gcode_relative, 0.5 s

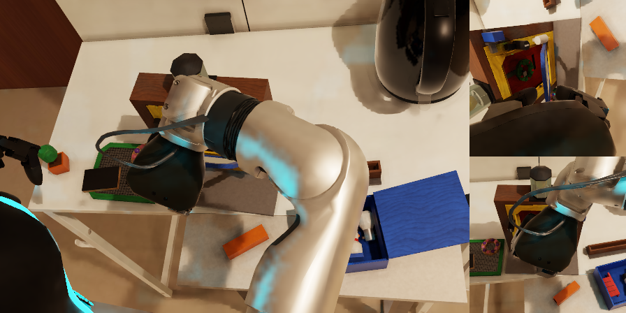R 273 32 169, 54 9 -83, -84 9 -54, 26, tips -30 66 127, -26 99 122, -56 44 54. L 211 268 169, -15 -32 -94, 92 -40 -1, 28, tips 7 67 131, 3 101 134, 43 41 59. Camera 22 -196 708, 44 27 -86, 21 -96 -20

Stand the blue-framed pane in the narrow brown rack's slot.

T1 G91 G1 X8.4 Y2.8 Z-13.5 A0.1 B0.0 C0.0 S33.1
T2 G91 G1 X-0.3 Y0.3 Z0.0 A0.0 B0.0 C0.0 S34.2
